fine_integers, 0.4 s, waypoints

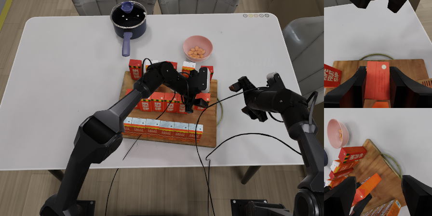R 353 -260 170, 50 24 -83, -67 -51 -54, 71. L 375 -151 126, -5 -70 -71, -98 16 -9, 30. Camera -9 -1 863, 43 0 -90, -1 -100 0
35284,-26048,17013,-23417,12096,-4790,7133,37539,-15057,12559,15891,-19324,7470,3016

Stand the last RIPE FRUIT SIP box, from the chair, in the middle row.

35946,-26379,16514,-23567,12074,-5087,7164,36954,-15001,11778,16010,-18828,7029,2404
